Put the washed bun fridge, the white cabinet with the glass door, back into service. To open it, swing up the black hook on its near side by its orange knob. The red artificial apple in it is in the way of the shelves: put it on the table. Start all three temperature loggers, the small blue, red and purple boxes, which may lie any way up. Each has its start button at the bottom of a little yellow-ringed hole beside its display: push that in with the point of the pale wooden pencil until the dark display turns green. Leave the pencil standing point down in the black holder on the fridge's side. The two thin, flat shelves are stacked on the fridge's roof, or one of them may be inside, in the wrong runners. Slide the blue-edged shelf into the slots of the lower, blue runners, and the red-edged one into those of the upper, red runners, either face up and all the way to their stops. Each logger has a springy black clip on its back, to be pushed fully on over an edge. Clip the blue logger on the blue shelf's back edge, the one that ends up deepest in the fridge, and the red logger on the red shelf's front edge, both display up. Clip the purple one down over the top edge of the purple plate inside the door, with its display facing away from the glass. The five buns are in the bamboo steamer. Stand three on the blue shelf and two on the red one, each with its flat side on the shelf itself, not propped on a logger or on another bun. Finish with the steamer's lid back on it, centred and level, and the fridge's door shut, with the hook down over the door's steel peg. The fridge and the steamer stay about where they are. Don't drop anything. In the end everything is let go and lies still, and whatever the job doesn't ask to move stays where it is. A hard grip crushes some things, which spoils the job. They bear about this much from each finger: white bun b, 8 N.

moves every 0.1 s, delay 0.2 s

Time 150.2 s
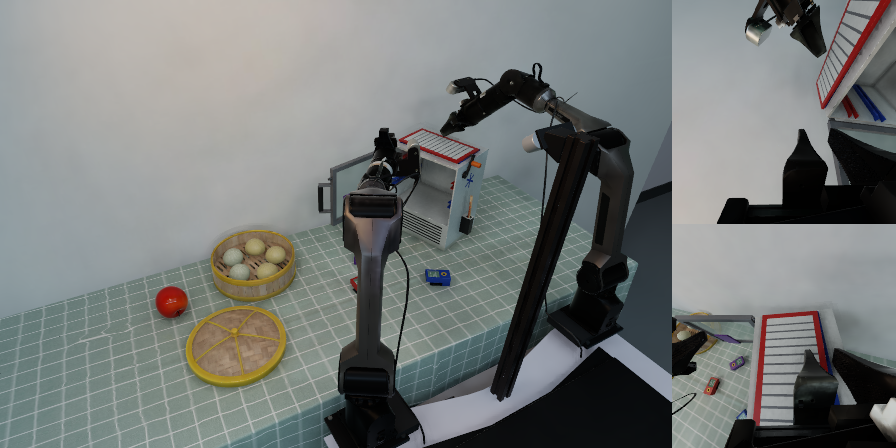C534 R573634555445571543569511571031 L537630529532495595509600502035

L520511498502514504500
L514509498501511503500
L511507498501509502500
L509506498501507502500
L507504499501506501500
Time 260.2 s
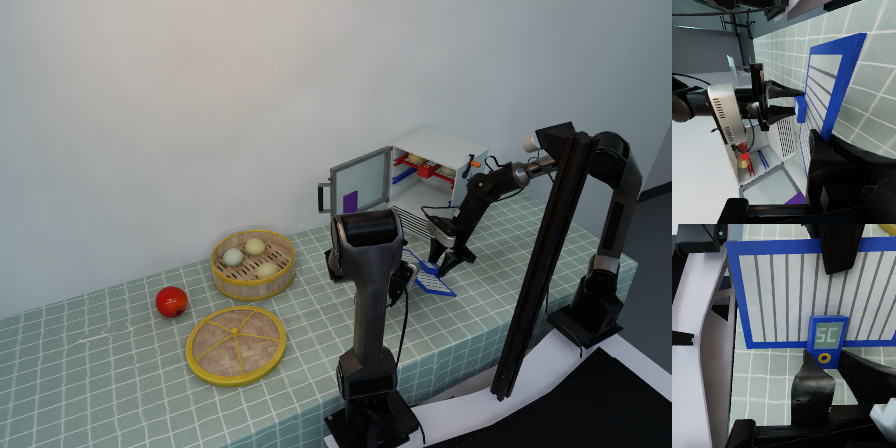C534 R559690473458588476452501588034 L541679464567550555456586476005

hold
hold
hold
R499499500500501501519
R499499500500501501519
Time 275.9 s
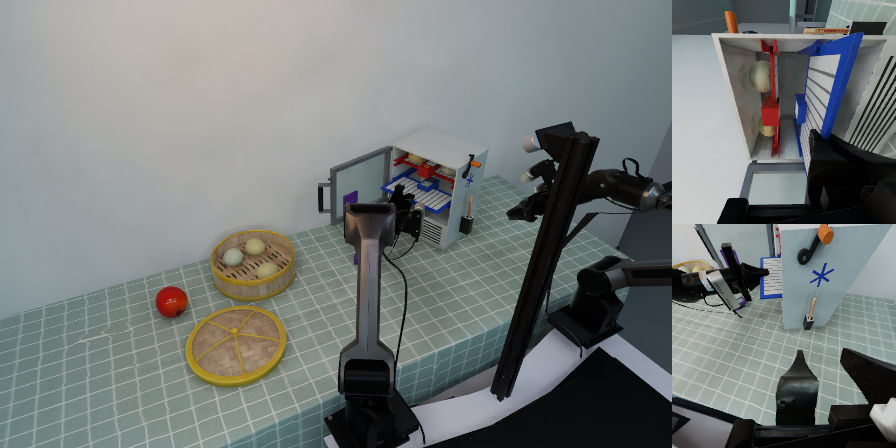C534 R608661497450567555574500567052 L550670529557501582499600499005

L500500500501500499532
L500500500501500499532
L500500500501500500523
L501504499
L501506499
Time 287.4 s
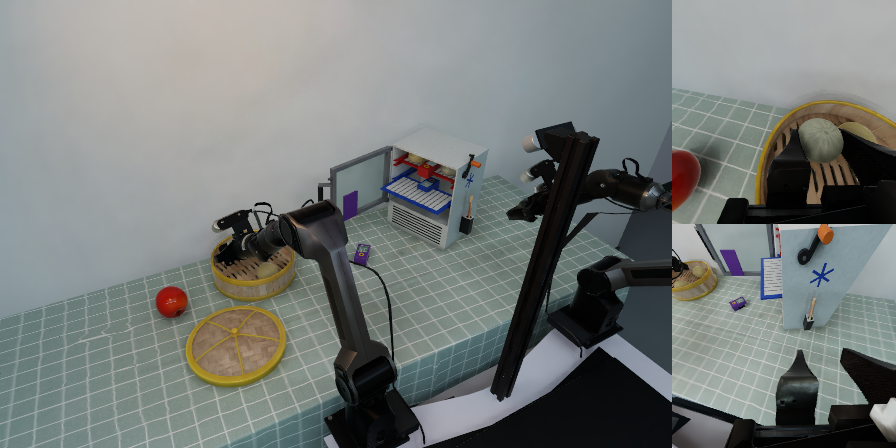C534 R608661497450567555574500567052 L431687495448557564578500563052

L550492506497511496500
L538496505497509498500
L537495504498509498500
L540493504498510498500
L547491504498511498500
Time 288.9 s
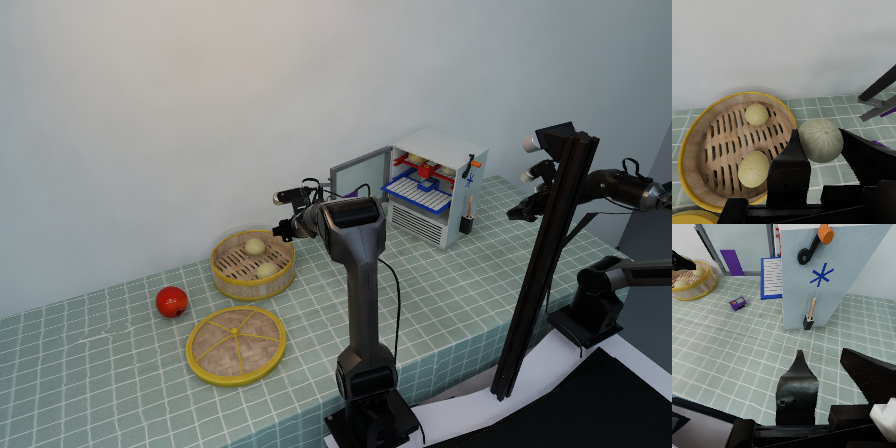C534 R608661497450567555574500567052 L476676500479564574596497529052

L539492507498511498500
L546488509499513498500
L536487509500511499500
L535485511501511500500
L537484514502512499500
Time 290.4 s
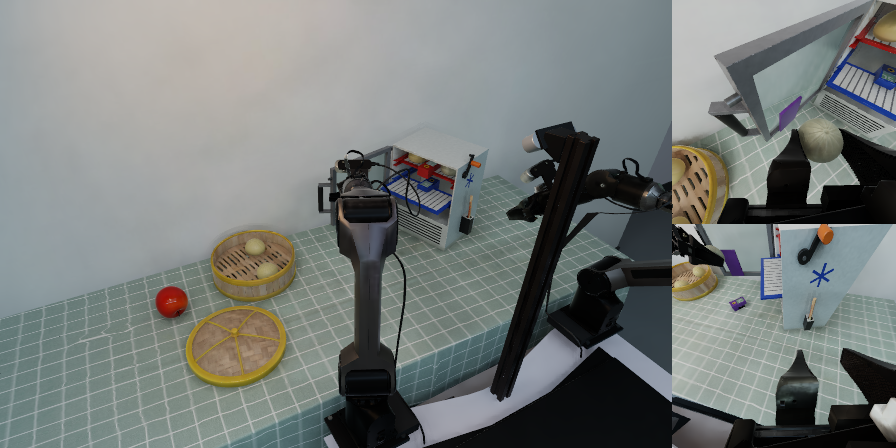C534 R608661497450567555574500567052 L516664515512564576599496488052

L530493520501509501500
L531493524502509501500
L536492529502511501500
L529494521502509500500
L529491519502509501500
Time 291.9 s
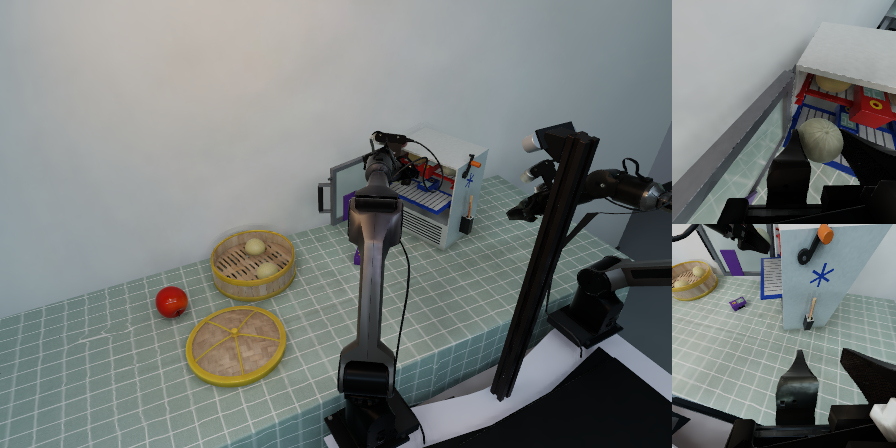C534 R608661497450567555574500567052 L539659539529558576593500465052

L511502506
L510502506501502500500
L509501503
L508499501
L507497501
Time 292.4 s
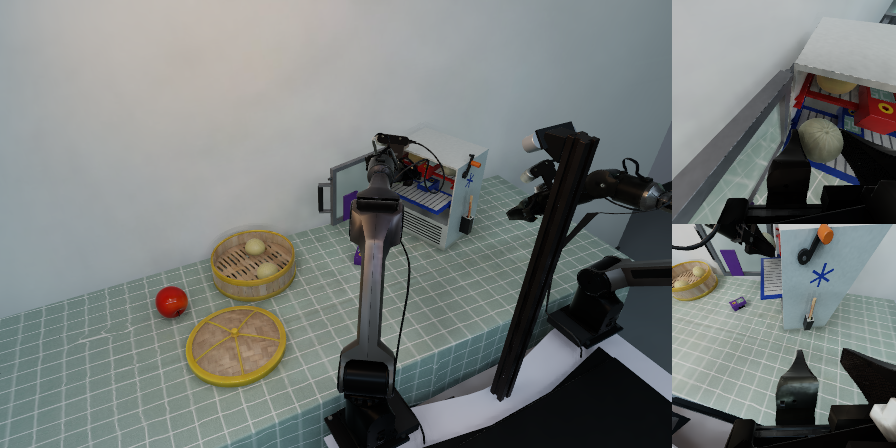C534 R608661497450567555574500567052 L541661541530558576593500464052

L507497501
L507496501
L507496501
L506497501
L504498500
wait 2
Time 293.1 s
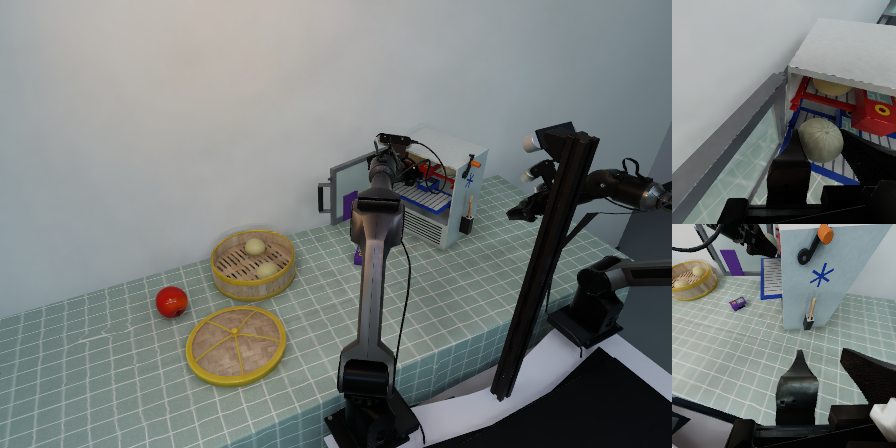C534 R608661497450567555574500567052 L543660541530557576593500463052

hold
hold
L501505504
L502509507
L502512509
L502512508
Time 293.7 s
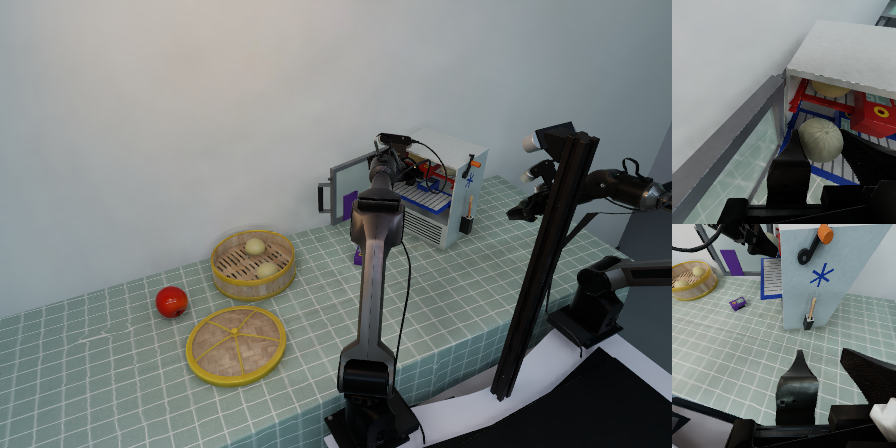C534 R608661497450567555574500567052 L543661542531557576593500463052

L502507506
L501505504
L501505503
L501506503
L501506503
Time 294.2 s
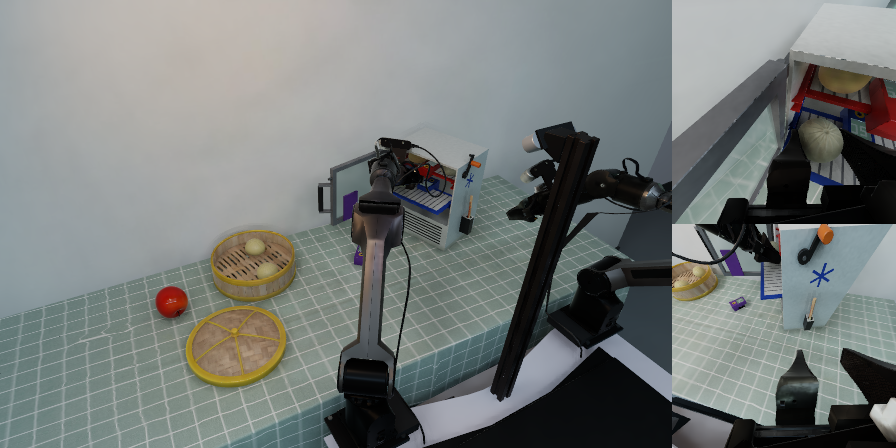C534 R608661497450567555574500567052 L544665544531558575593500462052

L500504503
L500502503
L499501502
L499500502
hold
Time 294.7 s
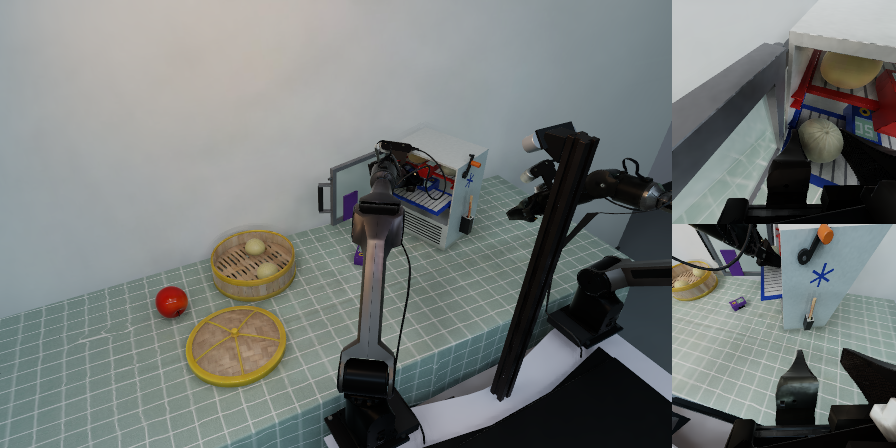C534 R608661497450567555574500567052 L544667545531558575593500462052

hold
L499500501500500500510
L499500501500500500510
L499501501500500500506
L499502500
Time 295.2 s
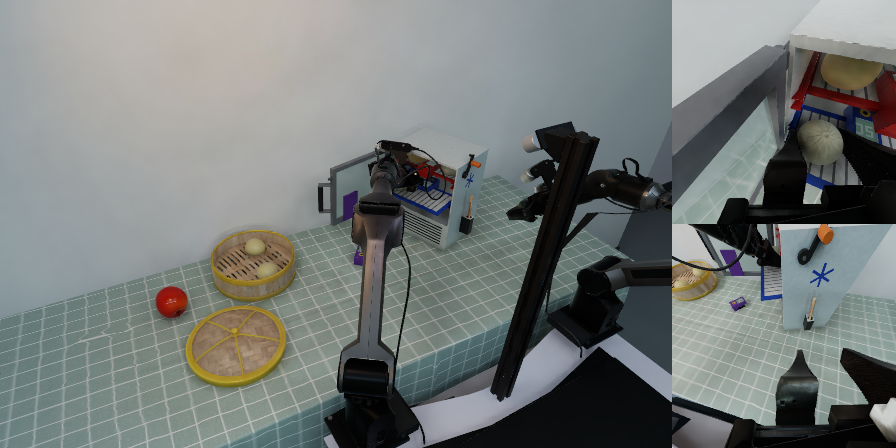C534 R608661497450567555574500567052 L544666545531557576593500462061

L499502500
L499502500
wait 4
L494494490
L488487481499499500500
L484484470498498500500
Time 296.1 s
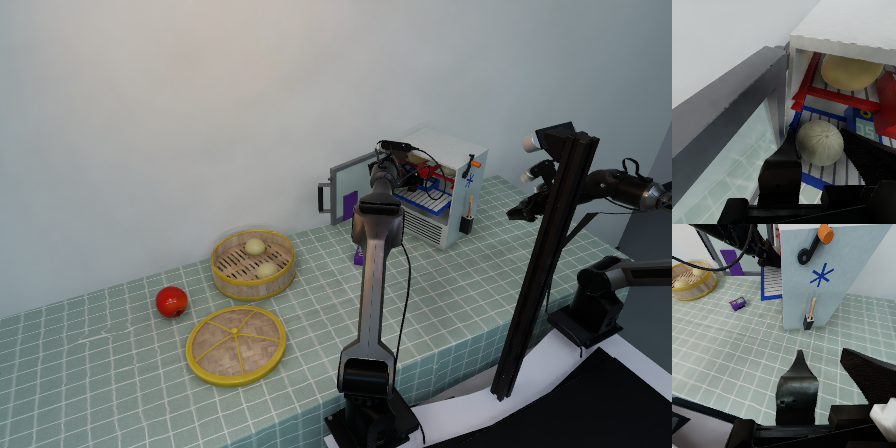C534 R608661497450567555574500567052 L544667545531558575592500462062

L480480465497497500500
L484484473498497500500
L483494472495496500500
L480503468492495500500
L477509463489493500500
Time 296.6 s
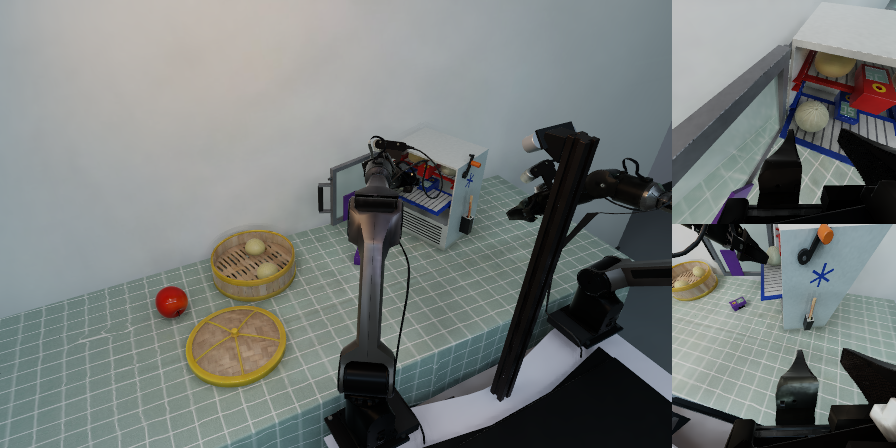C534 R608661497450567555574500567052 L538662533529561574593498464062

L481507471491495500500
L480508471491494500500
L478510468490494500500
L474513463488492499500
L479510471491494500500
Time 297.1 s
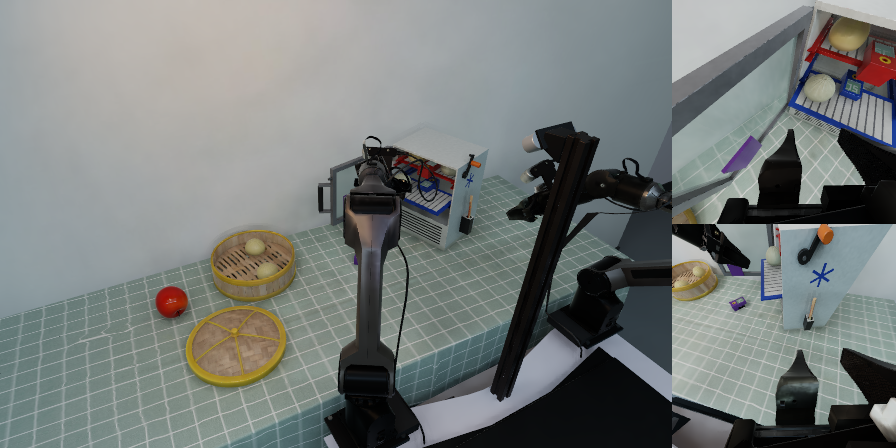C534 R608661497450567555574500567052 L530665522523569569596494473062

L478511472491493500500
L475512471490492500500
L471515466489490500500
L476512473491492500500
L475511474491491500500
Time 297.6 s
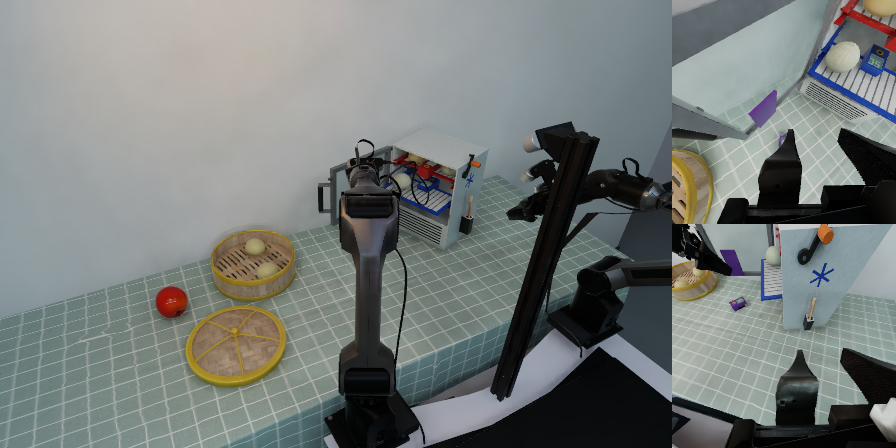C534 R608661497450567555574500567052 L520669511516577562598491485062

L472512473491490500500
L467514470489488500500
L475511476492491500500
L473511477492490500500
L470512476492489500500
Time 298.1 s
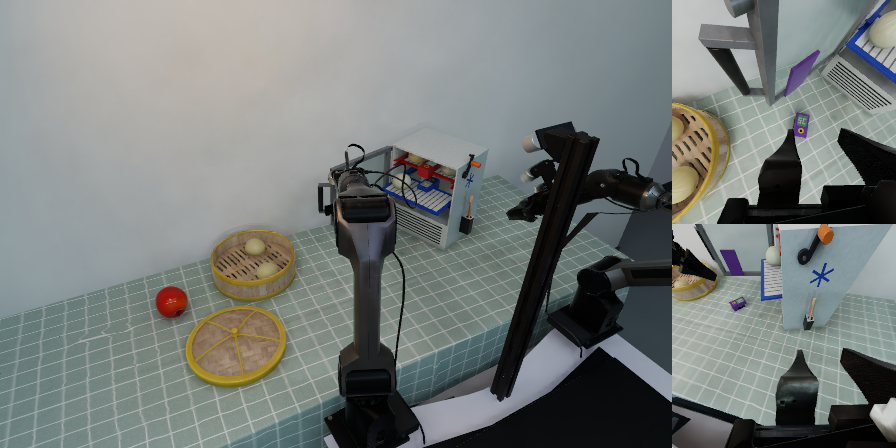C534 R608661497450567555574500567052 L508673502508583555599490501062

L465514474490487500500
L461514474490486500500
L460513475491485501500
L461513476491485501500
L460512477492485501500
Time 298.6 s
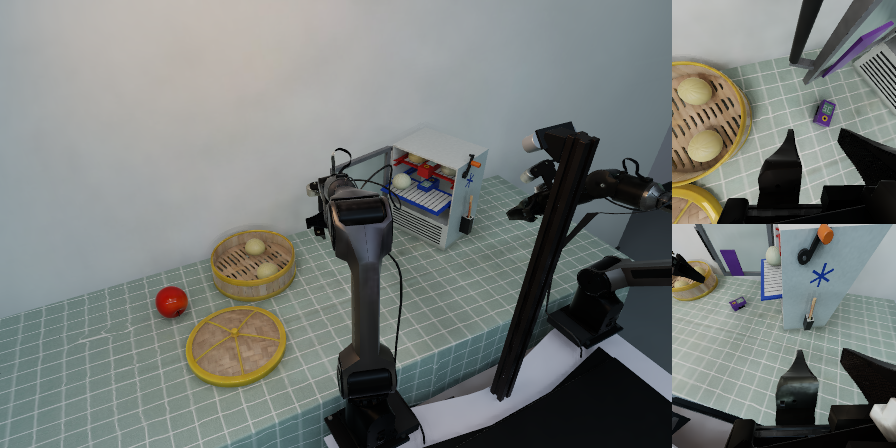C534 R608661497450567555574500567052 L494678494499588548598490519062

L459512478492485501500
L459514478492485500500
L458515479491484500500
L458515480492484500500
L459513483493485501500
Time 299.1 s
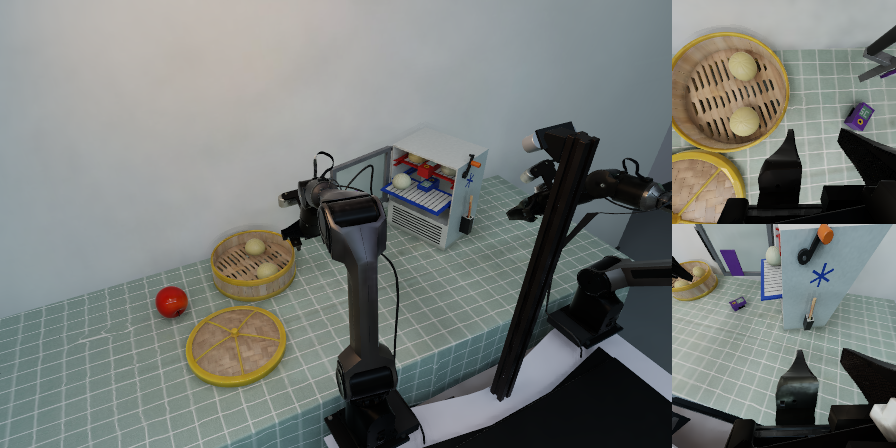C534 R608661497450567555574500567052 L478681487489591540591493540062

L470509487494489501500
L475507489495491501500
L478506489496492500500
L479506490496493500500
L481506490496493500500
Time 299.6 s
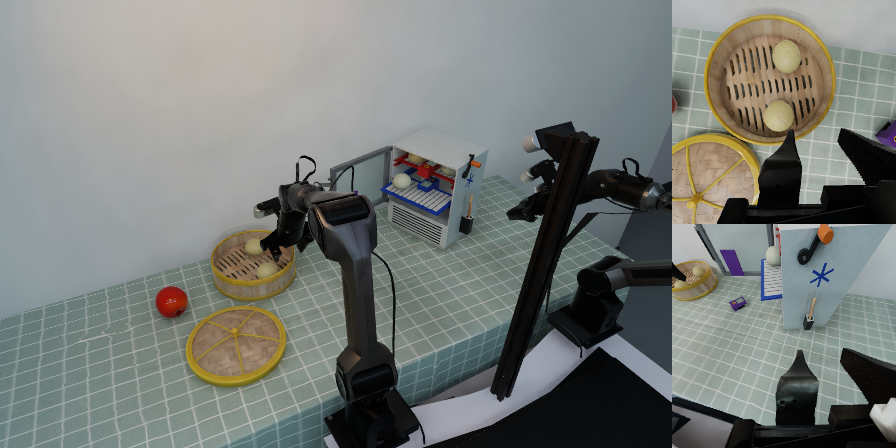C534 R608661497450567555574500567052 L465684483483593533584496555062

L485506491496494501500
L488505492496495501500
L489504492496496500500
L489504492497496500500
L490504492497496500500
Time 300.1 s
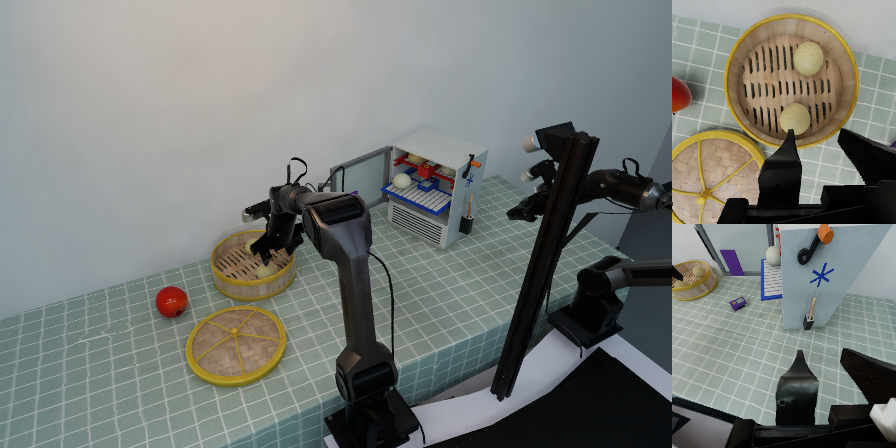C534 R608661497450567555574500567052 L459685482480593530579498561062

L490504493497496500500
L493504494497497500500
L495503494497498500500
L498502495
L499502495
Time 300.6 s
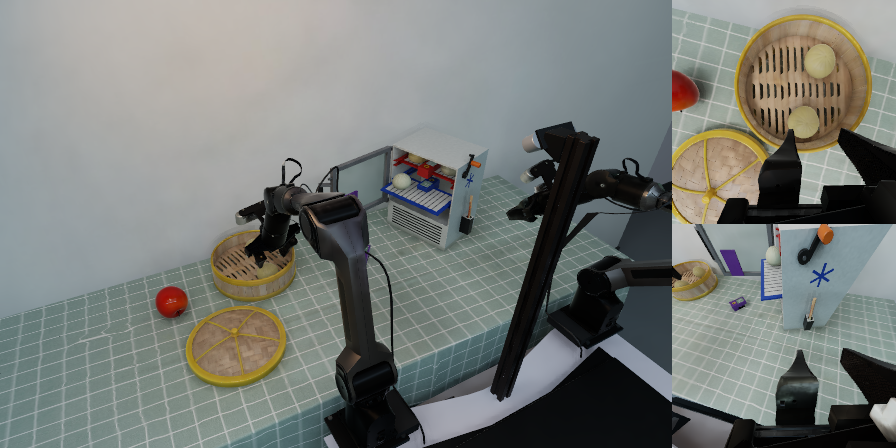C534 R608661497450567555574500567052 L456686481479594528577498564062

L499502495
L499503495
L499502496
L499501497
hold
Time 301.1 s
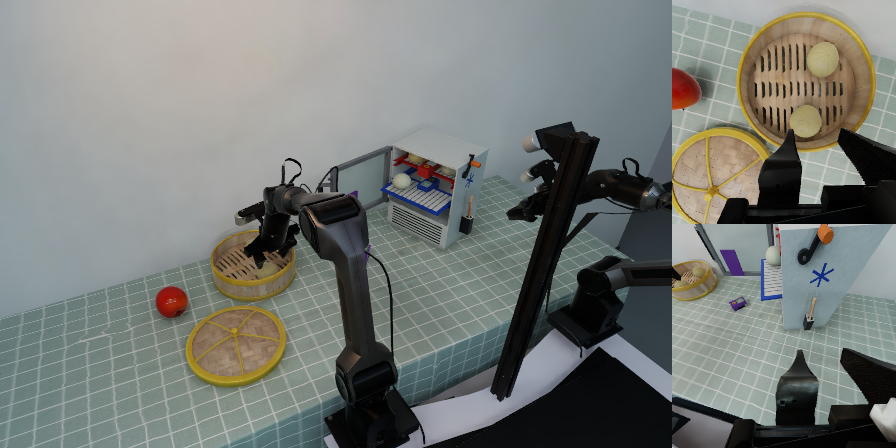C534 R608661497450567555574500567052 L456686480479594527577499564062

hold
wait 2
L498509502
L497517503
L497516503
L496516505
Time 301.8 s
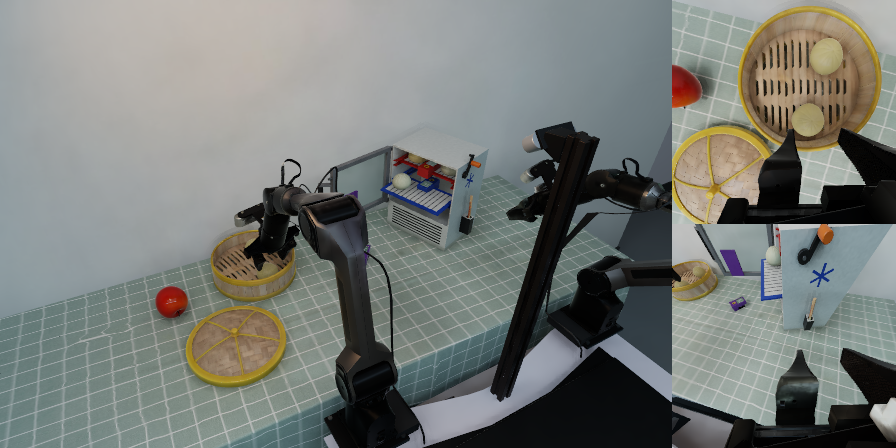C534 R608661497450567555574500567052 L455688479479595525576500564062

L496516505
L496516505
L497514504
L497512504
L498511503
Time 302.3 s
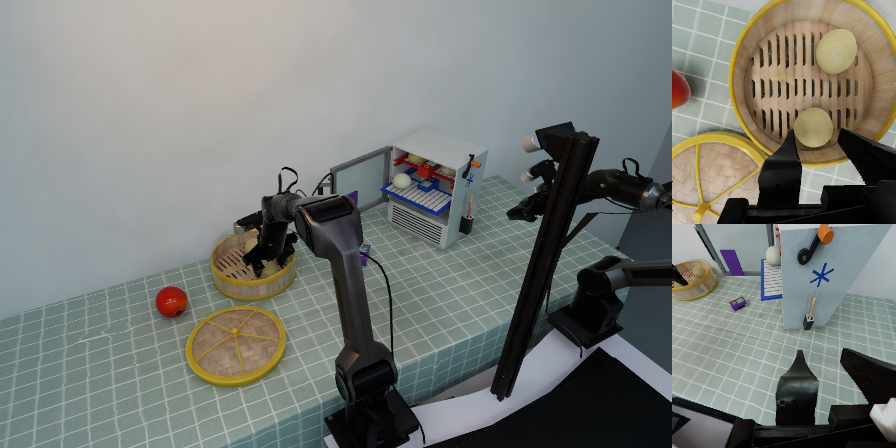C534 R608661497450567555574500567052 L454694481479595525576500565062

L498510503
L498510503
L498509503
L499507503
L499504502
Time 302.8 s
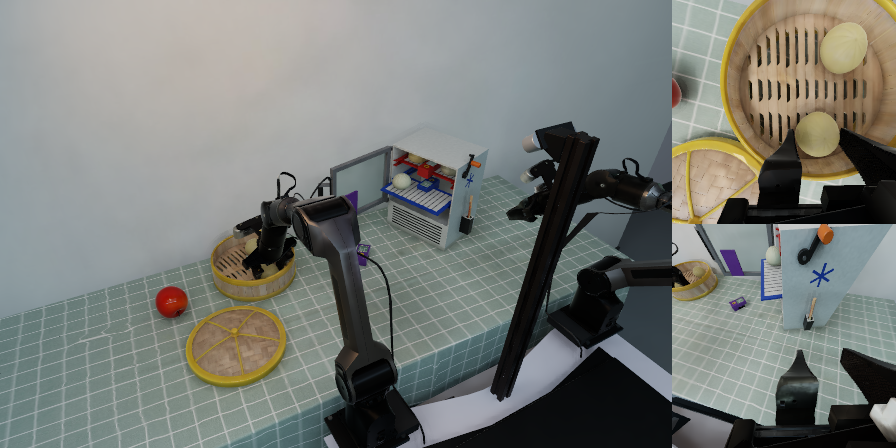C534 R608661497450567555574500567052 L453698482479595525576500565062

L499502502
L499501502502501501491
L500501502502501501491
L500502501501501501495
hold
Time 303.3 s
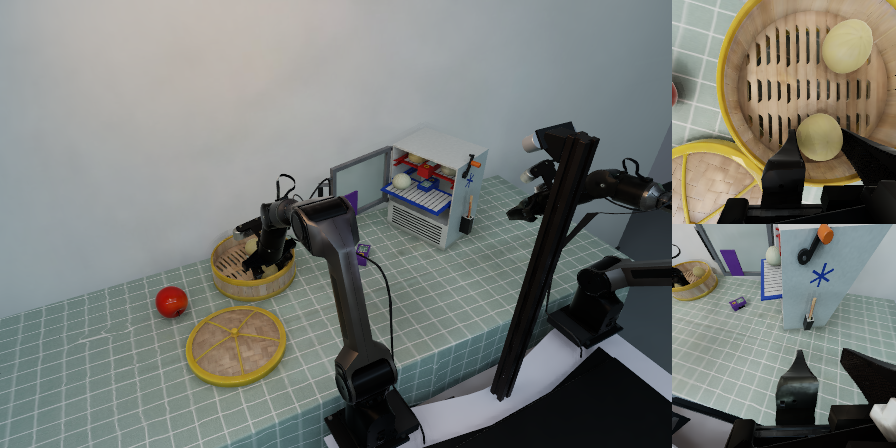C534 R608661497450567555574500567052 L453699482479594526576500565054

hold
hold
L501500500500500500494
L501500500500500500494
hold
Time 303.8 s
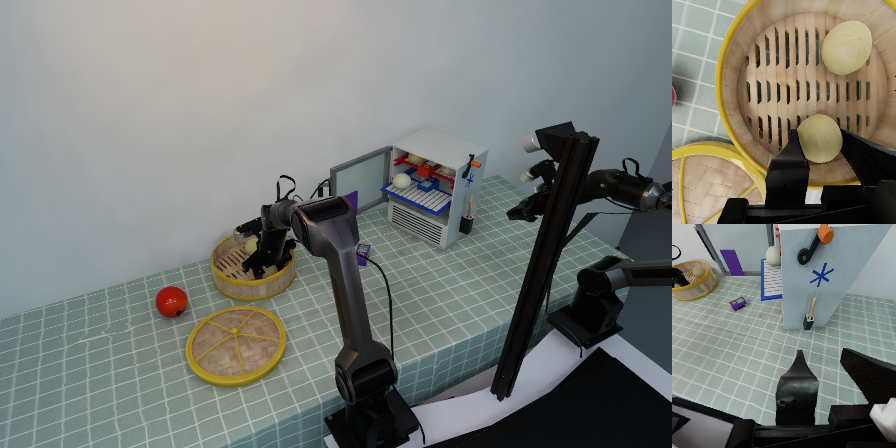C534 R608661497450567555574500567052 L453699482478594526577500564052

hold
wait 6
L501484498
L501467497
L510455498500502500500
L518447503501505500500
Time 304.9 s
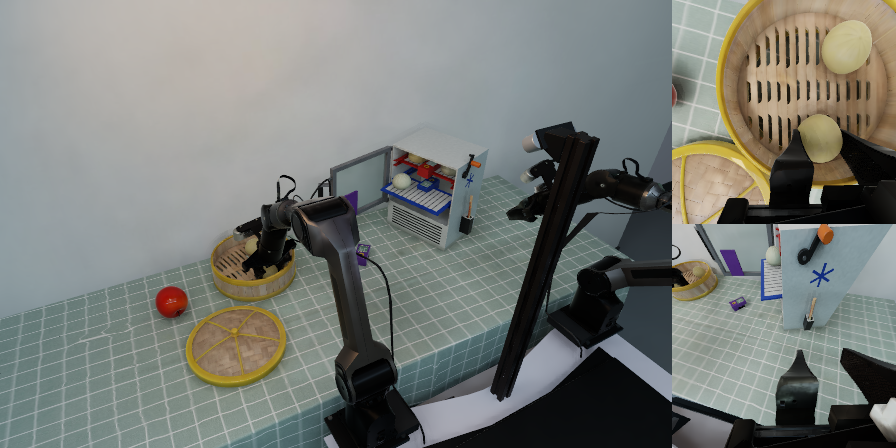C534 R608661497450567555574500567052 L453697481479594525576500564049

L529455507501508500500
L539466510501511500500
L544475510501512500500
L532483508501509499500
L532484508501509499500
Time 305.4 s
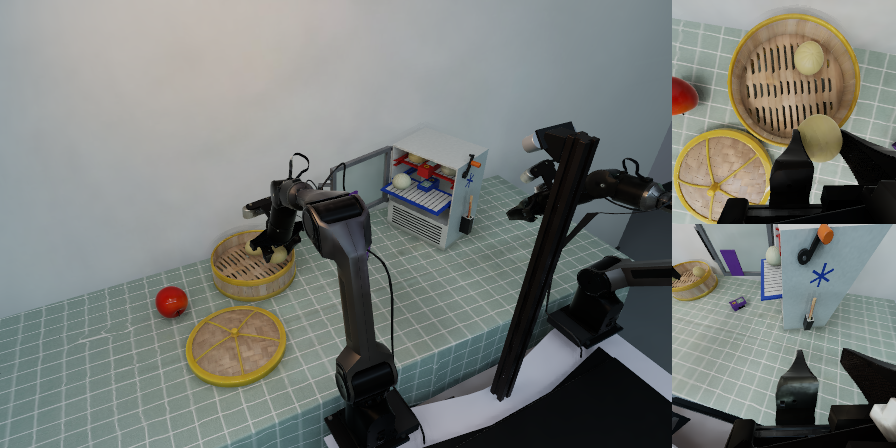C534 R608661497450567555574500567052 L463682483480594527583501556049

L535484509501511499500
L540481511502512500500
L532484510502510500500
L532483513502510500500
L534481515503510500500
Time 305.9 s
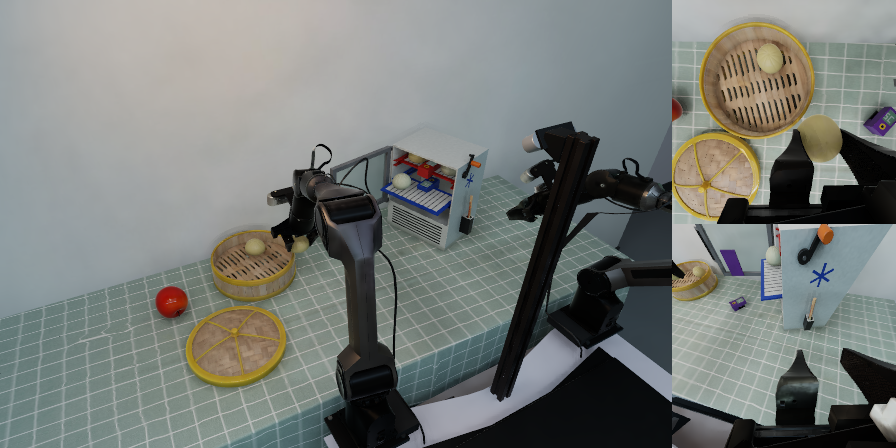C534 R608661497450567555574500567052 L477678487484594530590501544049

L538478519503512500500
L530481515503509500500
L529481517504509500500
L532482519504510499500
L538480523504512500500
